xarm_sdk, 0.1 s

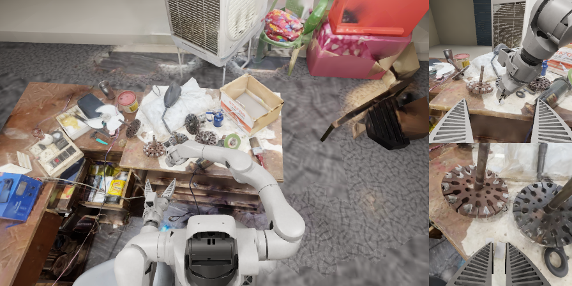R 534 248 27, 36 27 -90, 58 -81 -1, 22. L 336 255 192, 92 -1 -38, 0 -100 2, 119. Camera -94 -14 1311, 50 1 -87, -1 -100 -1
right.set_servo_cartesian([533.8, 247.7, 27.0, -179.4, -26.4, 35.4])
right.set_gripper_position(156)
left.set_servo_cartesian([336.1, 255.2, 192.1, 177.0, -67.6, 2.8])
left.set_gripper_position(840)

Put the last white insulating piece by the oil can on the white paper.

right.set_servo_cartesian([533.5, 247.8, 26.0, -179.3, -26.5, 35.4])
right.set_gripper_position(167)
